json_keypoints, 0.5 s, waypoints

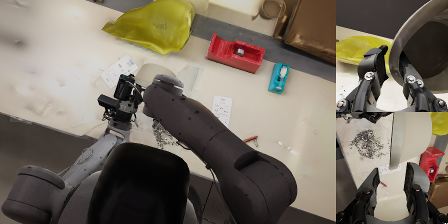R 361 51 329, 19 14 -97, 98 -1 19, 41. L 403 151 195, 97 -1 26, -9 -95 29, 16. Camera 181 -34 1454, 12 4 -99, 30 -95 0
{"right": {"points": [337.9, 33.9, 445.9, 330.7, 50.8, 323.5, 390.5, 50.4, 335.1]}, "left": {"points": [286.8, 152.7, 164.5, 401.1, 133.8, 200.5, 404.4, 168.3, 190.1]}}

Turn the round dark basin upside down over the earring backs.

{"right": {"points": [339.8, 47.8, 449.0, 334.4, 66.5, 326.8, 393.7, 61.3, 338.4]}, "left": {"points": [286.8, 152.6, 164.4, 401.8, 141.5, 198.1, 403.6, 160.6, 192.4]}}
